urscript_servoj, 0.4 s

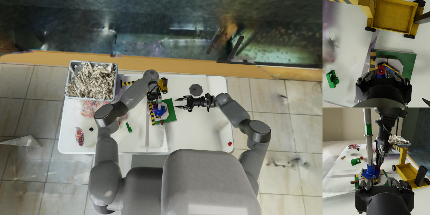R joints -8 56 -66 44 59 28 -57, 519 -46 136, 3 90 -43, 100 -3 -1, 44. L joints 3 -75 45 -45 -151 41 -76, 521 94 98, -16 -6 -98, 34 -94 0, 25. Camera 70 47 1388, 32 0 -95, 5 -100 1
servoj([-0.1334, 0.9836, -1.1588, 0.7733, 1.0262, 0.4930, -1.0017]) # right
rq_move(130) # right
servoj([0.0554, -1.3111, 0.7918, -0.7883, -2.6307, 0.7188, -1.3324]) # left
rq_move(184) # left

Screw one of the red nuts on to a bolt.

rq_move(125) # right
servoj([0.0573, -1.3083, 0.7947, -0.7926, -2.6304, 0.7170, -1.3326]) # left
rq_move(141) # left
